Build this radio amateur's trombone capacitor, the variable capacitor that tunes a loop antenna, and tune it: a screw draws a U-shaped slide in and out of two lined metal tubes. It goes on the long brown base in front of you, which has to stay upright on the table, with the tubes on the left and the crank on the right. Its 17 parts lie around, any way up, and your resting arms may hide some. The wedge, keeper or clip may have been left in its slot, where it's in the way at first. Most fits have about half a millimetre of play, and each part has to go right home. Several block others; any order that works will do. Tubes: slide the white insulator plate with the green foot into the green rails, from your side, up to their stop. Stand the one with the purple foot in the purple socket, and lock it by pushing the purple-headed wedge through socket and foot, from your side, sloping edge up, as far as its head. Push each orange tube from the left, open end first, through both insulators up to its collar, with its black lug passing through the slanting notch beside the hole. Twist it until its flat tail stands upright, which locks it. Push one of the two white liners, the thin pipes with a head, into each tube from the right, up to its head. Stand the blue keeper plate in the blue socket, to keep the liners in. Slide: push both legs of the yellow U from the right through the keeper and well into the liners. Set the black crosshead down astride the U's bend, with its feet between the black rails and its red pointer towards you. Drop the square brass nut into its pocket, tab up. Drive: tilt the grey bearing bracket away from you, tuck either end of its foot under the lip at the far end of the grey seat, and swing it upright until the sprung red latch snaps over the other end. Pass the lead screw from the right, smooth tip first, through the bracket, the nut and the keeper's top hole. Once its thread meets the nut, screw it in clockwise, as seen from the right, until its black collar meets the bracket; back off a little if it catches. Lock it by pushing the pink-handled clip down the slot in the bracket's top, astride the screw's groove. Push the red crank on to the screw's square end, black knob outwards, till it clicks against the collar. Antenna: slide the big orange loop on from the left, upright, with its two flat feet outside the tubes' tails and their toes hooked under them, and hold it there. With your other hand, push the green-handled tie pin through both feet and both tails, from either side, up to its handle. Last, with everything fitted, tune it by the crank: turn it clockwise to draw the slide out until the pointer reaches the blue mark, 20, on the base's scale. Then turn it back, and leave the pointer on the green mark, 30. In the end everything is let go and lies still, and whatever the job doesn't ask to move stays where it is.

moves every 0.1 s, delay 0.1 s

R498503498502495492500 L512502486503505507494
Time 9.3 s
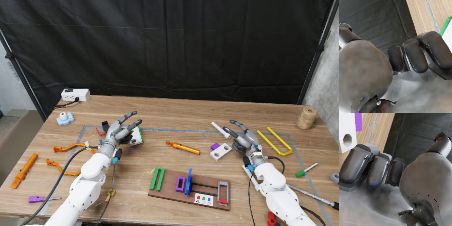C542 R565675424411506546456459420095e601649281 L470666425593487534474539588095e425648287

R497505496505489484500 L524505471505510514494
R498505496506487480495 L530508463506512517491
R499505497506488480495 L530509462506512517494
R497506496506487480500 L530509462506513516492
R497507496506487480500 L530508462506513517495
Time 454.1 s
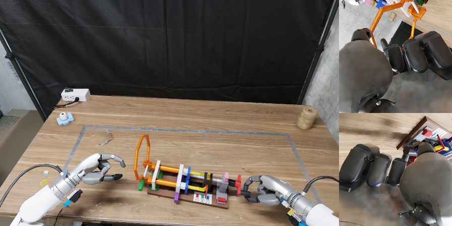C542 R572691357450586510480500402014e631616239 L461666363595528489514491599026e410642265

R503513517
R503509519
R503501521
R503496521
R504489519
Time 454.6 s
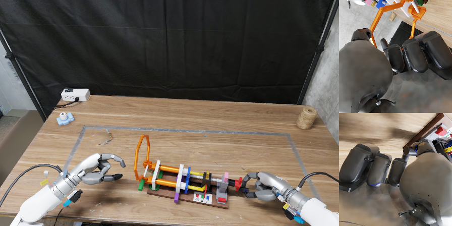C542 R573694365450586509481499402014e631619245 L461666363595528489514491599026e410642265

R503483517
R502479511
R501475508
R499476499
R498480492
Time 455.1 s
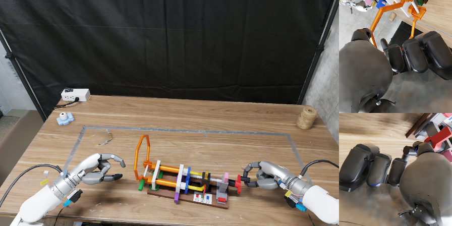C542 R574685369450586510480500402014e633618247 L461666363595528489514491599026e410642265

R499489493
R499496497
hold
hold
hold
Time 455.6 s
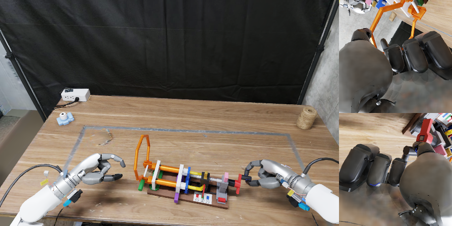C542 R574682367450586510480500402014e633616245 L461666363595528489514491599026e410642265

R500500500500500500514
R500500499500500500506
R500500499500500500520
R500499500500500500516
R501498500501500500511
R502498500
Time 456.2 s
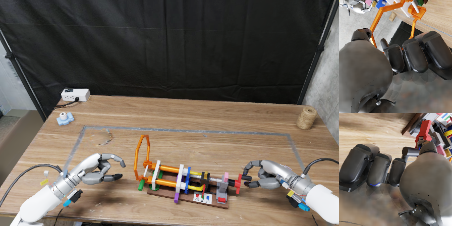C542 R574683367451586510481500402031e633615244 L461666363595528489514491599026e410642265

R511492499
R521485498
R530481498
R533480497
R522488499
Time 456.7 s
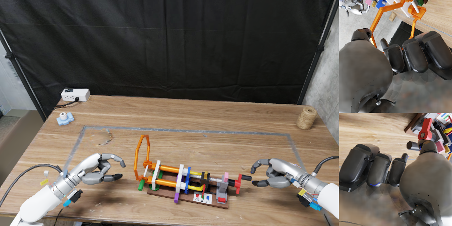C542 R581677365450586509481500402033e634613241 L461666363595528489514491599026e410642265

R511495501
R502499501
hold
hold
hold
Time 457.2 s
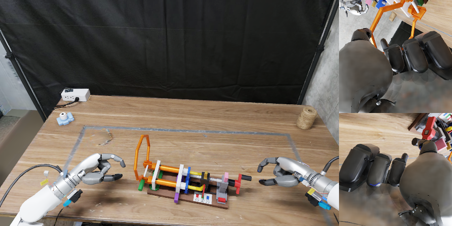C542 R584675365450586510481500402033e634612239 L461666363595528489514491599026e410642265

hold
hold
hold
hold
hold
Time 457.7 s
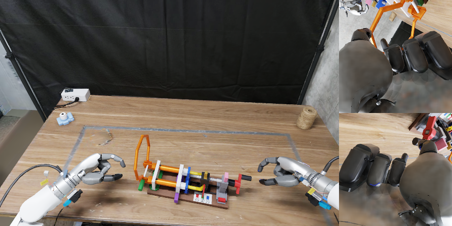C542 R585675365450586510481500402033e634612239 L461666363595528489514491599026e410642265

hold
hold
hold
hold
hold
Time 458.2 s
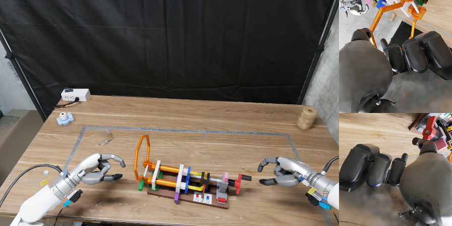C542 R585675365450586510481501402033e634612239 L461666363595528489514491599026e410642265

done
